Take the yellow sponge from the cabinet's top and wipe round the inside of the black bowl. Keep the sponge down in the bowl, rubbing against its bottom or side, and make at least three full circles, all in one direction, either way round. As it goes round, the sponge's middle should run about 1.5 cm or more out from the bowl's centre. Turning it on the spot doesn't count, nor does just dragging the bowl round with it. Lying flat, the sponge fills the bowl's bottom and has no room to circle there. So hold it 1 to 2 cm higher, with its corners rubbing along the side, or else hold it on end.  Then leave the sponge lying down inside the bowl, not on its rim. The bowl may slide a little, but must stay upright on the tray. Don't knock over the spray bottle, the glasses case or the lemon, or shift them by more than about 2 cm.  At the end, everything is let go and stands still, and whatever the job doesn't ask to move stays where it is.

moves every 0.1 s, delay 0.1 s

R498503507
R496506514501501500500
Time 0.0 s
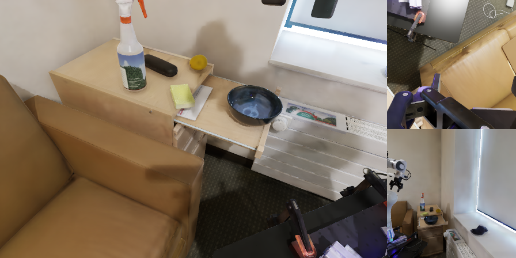C544 R524516313493595468419476447090e612436251

R492511527502503499500
R489515539503504499500
R489515542503504498500
R488516546503503497500
R487516548504503497500
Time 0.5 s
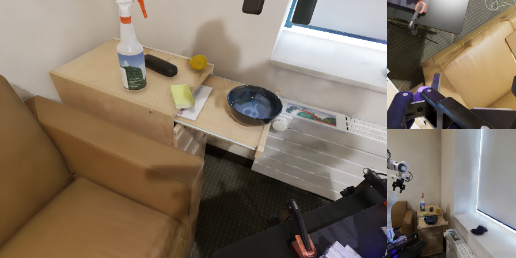C544 R521520321492595471417477449090e608434256

R485516550504503497500
R489511538503502498500
R488512539503502498500
R488513541503503498500
R487516547504503497500
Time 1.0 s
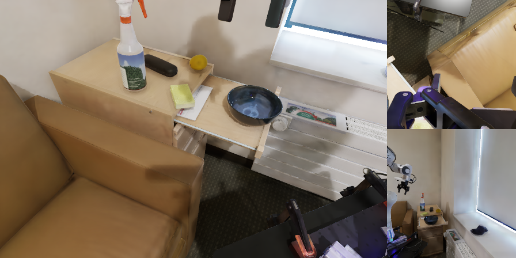C544 R517526335492596474415480451090e601432266

R490512537503503497500
R489514539503503497500
R487515541503504497500
R486518546504504497500
R489514537503504498500
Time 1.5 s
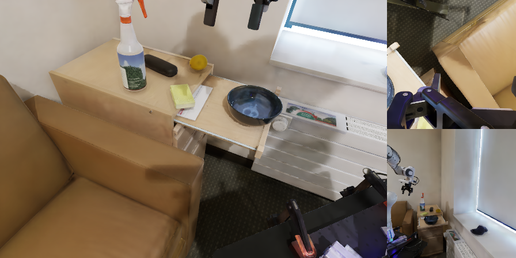C544 R513532347493597477413483453090e594432276

R489516538503504498500
R488517541503504497500
R487519546504504497500
R489515537503504497500
R489517538503504498500
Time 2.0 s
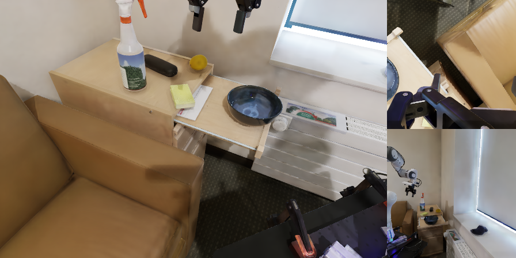C544 R510539359493598480412485456090e588434286

R489519540503504498500
R488522545504505497500
R491517537503504497500
R490519538503504498500
R489521540503504498500
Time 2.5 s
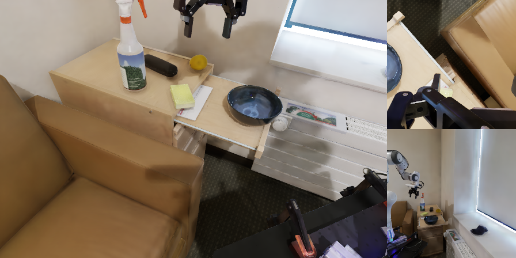C544 R506546371494598483410487458090e582437297

R488524544504505498500
R491519536503504498500
R490522536503504497500
R489524538504504497500
R488527543504505497500
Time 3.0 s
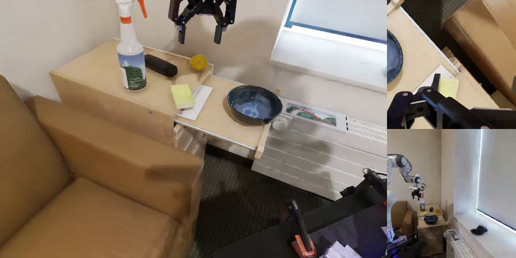C544 R503554382495599485408489461090e577442306

R490521534504504498500
R490524535503504498500
R489527536504504498500
R488530540505504497500
R490524532504503497500
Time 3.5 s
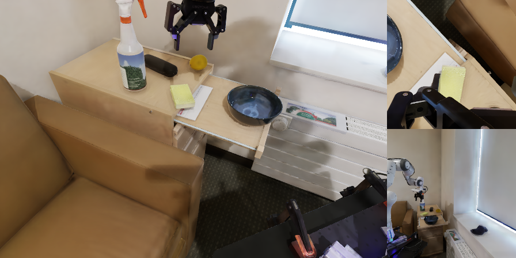C544 R500563392495599488407491465090e572449315

R490528531504503497500
R489530532504504498500
R489534536505505497500
R491527529504504498500
R491531529504504497500
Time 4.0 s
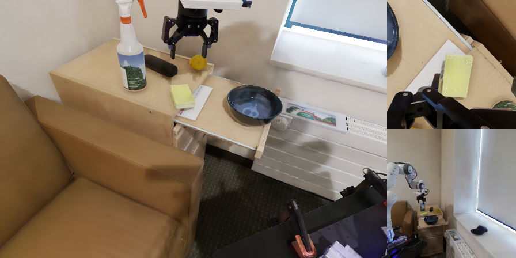C544 R497574402496600491405494468090e567457322

R492531527504504497500
R492531527505504497500
R493525523505503497500
R494522520505503497500
R495519518504503498500
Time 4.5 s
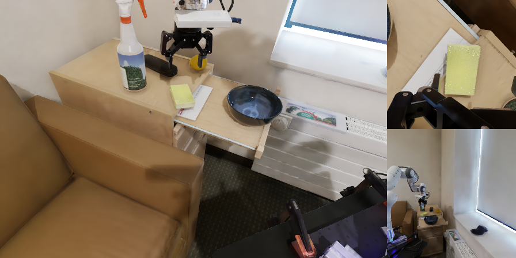C544 R495585408497600494404496471090e563465328

R496516516504503498500
R497514515504503498500
R498512513504503497500
R498509512504503497500
R497508511504502498500
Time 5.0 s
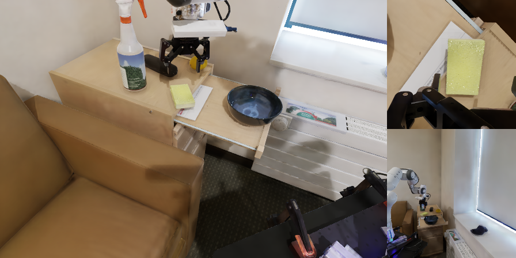C544 R494591411498600496404497473090e561469330

R498508511504502498500
R499509511504502498500
R499508510504502498500
R499506509503502498500
R499503508503502498500
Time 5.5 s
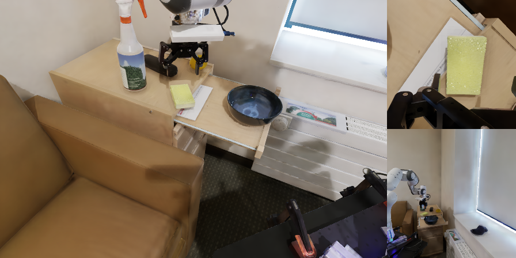C544 R494594412498600497403498475090e560471331

R500501507503501498500
R500500507503501498500
R500500507503501498500
R500501506
R500501504
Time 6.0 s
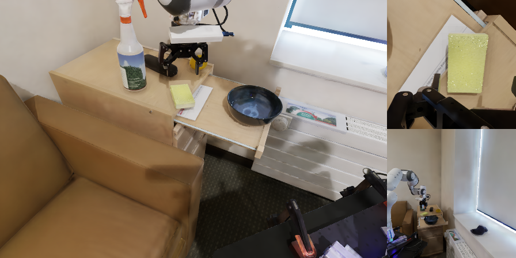C544 R494594413499600499403499476090e559472331

R500502502
hold
hold
hold
hold
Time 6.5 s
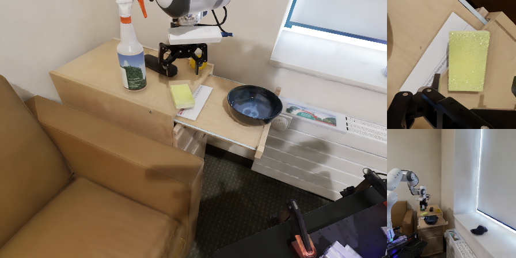C544 R494594414500600500403500476090e558473331

hold
R500504501
R501509502
R501522504
R501534505
R500540505499499500500
R499539505
R498530505
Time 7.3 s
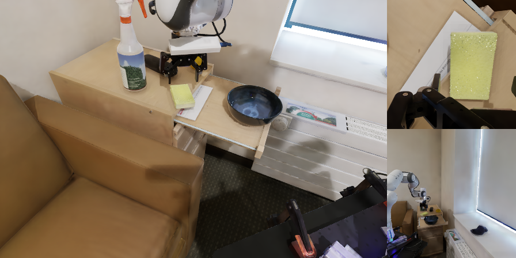C544 R494603414501600500403500476090e557477333

R498523505
R499517504
R499514503
R499510502
R499509502
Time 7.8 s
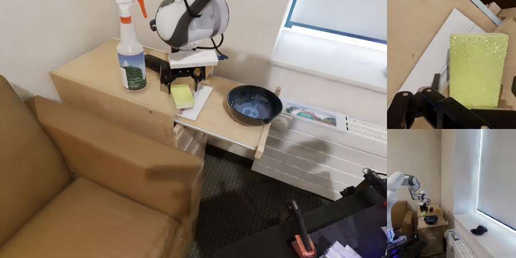C544 R494612415501600500403501477090e555484335

R500508502
R500509502
R500508502
R500508501
R500507501
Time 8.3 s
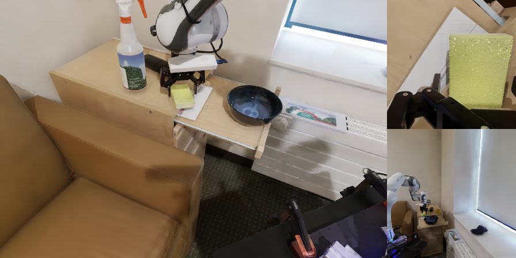C544 R494615415501600499403500477090e555486336

R500505501
R500504501
R500502501500498501460
R500501501500498500460
R500500501500498500460
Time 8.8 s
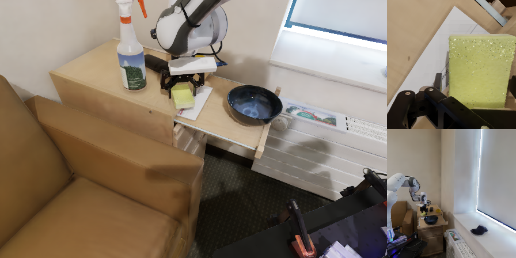C544 R494617415500600500403500477082e555487336

R500500501500498500460
R500500500500498500460
R501501500500498500460
R501501500500499500460
R501501500500499500460
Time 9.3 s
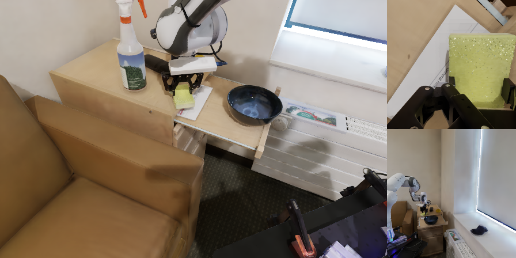C544 R494617416500600500403500475058e555487336

hold
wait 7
R500493500
R500485500
R505467499
R510450497
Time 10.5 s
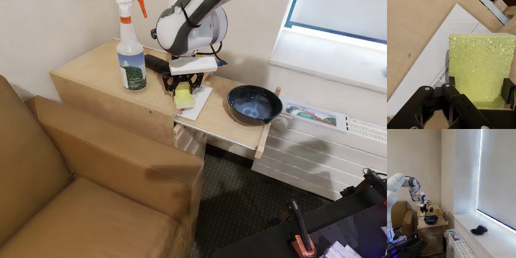C544 R494616416500600500403500475058e555486336

R527439493
R545434486
R557447480496501499490
R563461476495501499490
R562473473495501500490
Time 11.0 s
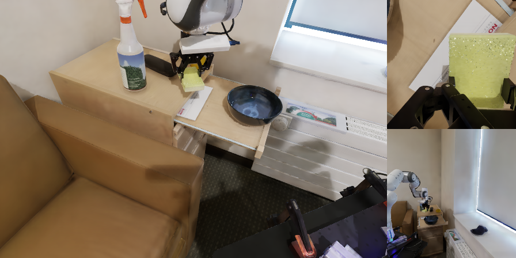C544 R503600420500600504403501475058e560474333

R544483474496500500490
R539488476497500501490
R538490477
R543491479
R535491482
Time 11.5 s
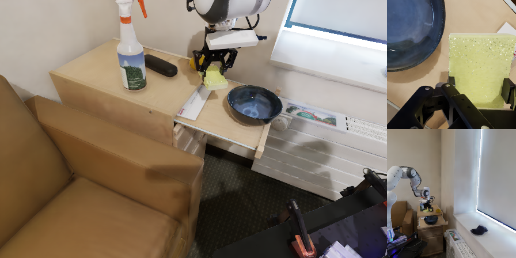C544 R520597416502600501403502474058e568465330

R537491483499501503490
R539491482499501503490
R543493481499501503490
R533492482
R535493483
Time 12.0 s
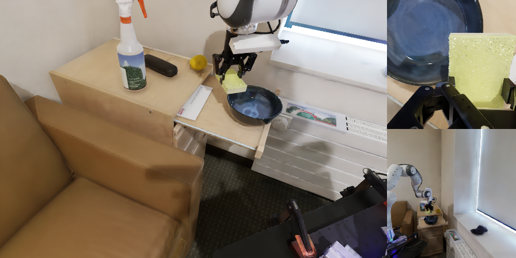C544 R535598414502600501403502474058e573460329

R534493483
R534494483
R528493485
R523493486
R518492486
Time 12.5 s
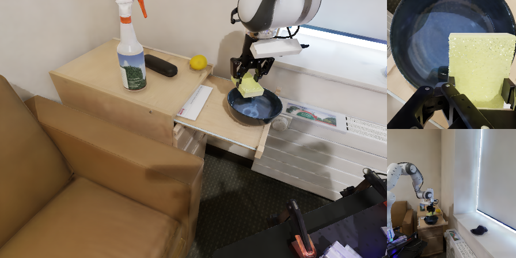C544 R548599413502600501403502475058e578457329

R515492487
R513492487
R511492488
R508492489
R508492490
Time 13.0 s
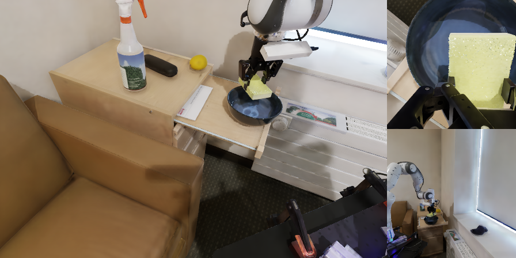C544 R554600411502600500403502474058e581456328

R507492490
R508492490
R507491490
R504491490
R502490491
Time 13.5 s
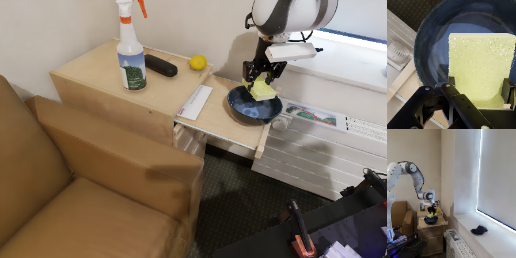C544 R558600411502600500403502474058e582456328

R500490491
R499490491
R499491491
R499491491
R499492492
R499493494
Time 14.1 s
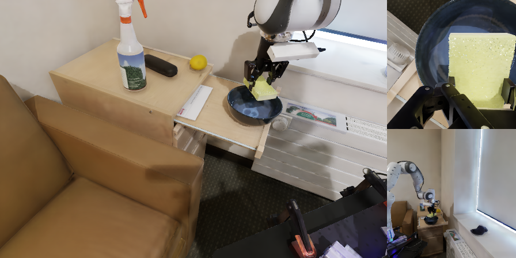C544 R558599410501600500403501475058e582455327

R498496497
R498499499
R498502500
R499503501
R499503502
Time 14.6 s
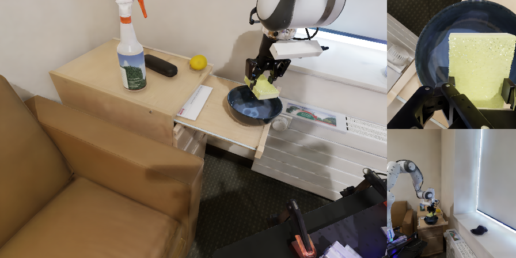C544 R558597408500600500403500475058e583453326

R500502502
R500502502
R500502502
R499502502
R499502502
R499502502
R499510502
R498518501
R495531501
R492542502
R492536503
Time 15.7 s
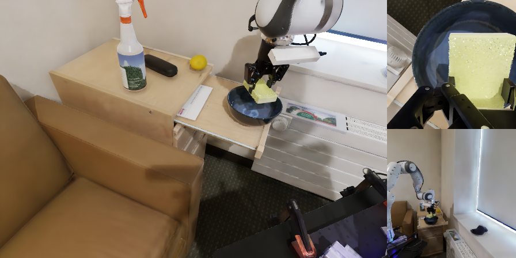C544 R557602408499600500403500475058e582455328

R487536501
R481535498
R485528490
R490522483
R507512486
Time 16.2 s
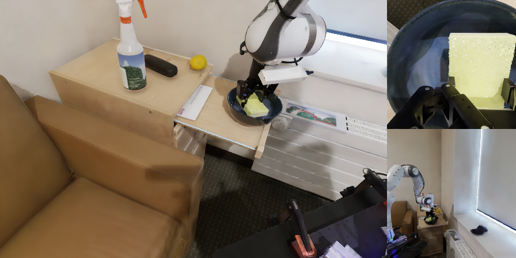C544 R554615405499600500404499473058e580462334

R522504489
R532498499
R538496506
R532495515
R524495521
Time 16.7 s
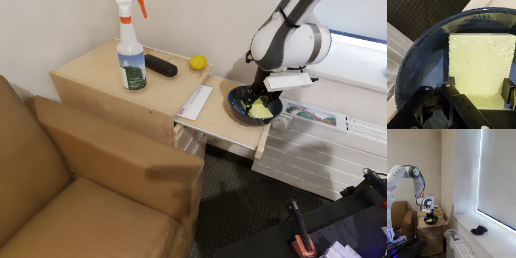C544 R560618405499600500403499475058e581464336

R506496524
R493499524
R478502518498499498490
R469503512498499498490
R464503500498500498490
